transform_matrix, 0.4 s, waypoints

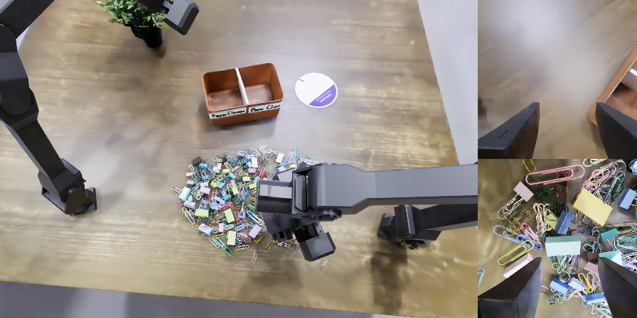R -1 -143 67, -1 0 -100, 91 41 -1, 38. L 404 167 248, 43 -31 -85, -59 -81 0, 38. Camera -108 -23 678, 37 4 -93, 9 -100 0
right matrix: -0.414 0.910 -0.008 -0.001 0.910 0.414 -0.002 -0.143 0.002 -0.008 -1.000 0.067; gripper: 0.038
left matrix: 0.688 -0.585 0.429 0.404 -0.496 -0.811 -0.311 0.167 0.530 0.001 -0.848 0.248; gripper: 0.038

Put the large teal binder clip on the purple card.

right matrix: -0.462 0.887 0.002 -0.004 0.887 0.462 -0.001 -0.147 -0.002 0.002 -1.000 0.025; gripper: 0.039
left matrix: 0.689 -0.585 0.428 0.404 -0.496 -0.811 -0.310 0.167 0.528 0.002 -0.849 0.247; gripper: 0.039
